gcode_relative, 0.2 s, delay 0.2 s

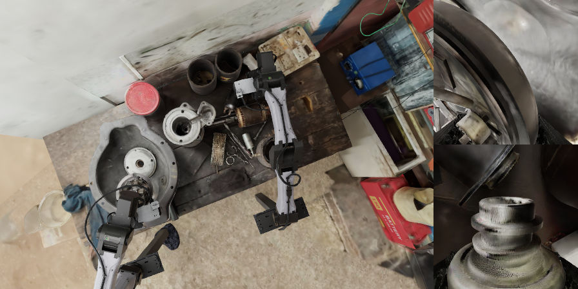R 526 -381 68, 22 14 -97, 97 -6 21, 59. L 254 172 224, 24 -2 -97, -96 17 -24, 44. Camera 292 -147 1404, 5 -1 -100, -35 -94 0

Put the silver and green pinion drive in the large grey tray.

T1 G91 G1 X0.9 Y-0.3 Z5.8 A-0.1 B-0.7 C-0.1 S17.6
T2 G91 G1 X0.2 Y0.2 Z-1.2 A0.1 B0.4 C0.0 S0.0
